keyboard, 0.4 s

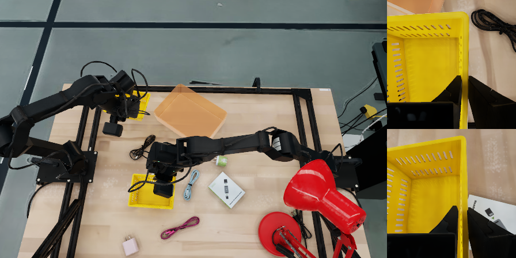R -123 930 259, -57 81 -11, 7 19 98, 5. L -241 880 472, 17 97 18, -20 21 -96, 6. Camera 1031, 1 90 43, 100 -1 0

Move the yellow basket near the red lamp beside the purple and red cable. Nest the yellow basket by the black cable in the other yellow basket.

R> a6 f12 s32 k1 e1 x5 L> x6
